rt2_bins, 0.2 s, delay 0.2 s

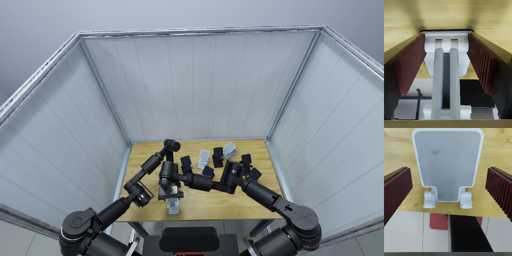R 288 114 113, 17 1 -99, 8 -100 0, 76. L 341 118 25, -59 -4 -81, 7 -100 0, 43. Camera -126 -11 1244, 65 0 -76, -2 -100 -1

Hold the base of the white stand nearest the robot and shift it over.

0 123 128 122 129 123 127 189 128 128 128 128 128 128 151
